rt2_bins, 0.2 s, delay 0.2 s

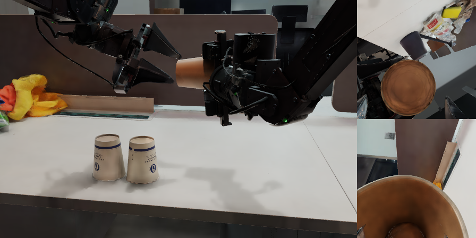R 390 -27 229, 89 46 2, 5 -5 -100, 64. L 382 42 242, 22 -89 -41, 84 -5 54, 68. Camera -325 -90 339, 95 16 -27, 16 -99 0

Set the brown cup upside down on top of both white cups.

0 128 128 128 128 128 128 74 129 122 125 128 128 127 65
